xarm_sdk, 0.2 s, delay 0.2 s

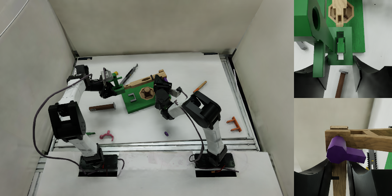R 442 -23 169, 99 -16 1, 1 -2 -100, 24. L 357 226 174, 30 -83 -47, -94 -34 1, 40. Camera -191 23 964, 53 2 -85, -1 -100 -3
right.set_servo_cartesian([441.7, -23.3, 168.9, -89.5, -1.1, -99.2])
right.set_gripper_position(231)
left.set_servo_cartesian([357.2, 226.4, 174.2, 179.2, -61.7, -69.3])
left.set_gripper_position(386)

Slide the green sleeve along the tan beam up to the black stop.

right.set_servo_cartesian([442.0, -23.4, 168.9, -89.4, -1.0, -99.2])
right.set_gripper_position(0)
left.set_servo_cartesian([360.4, 220.4, 173.0, 179.5, -61.3, -69.3])
left.set_gripper_position(0)
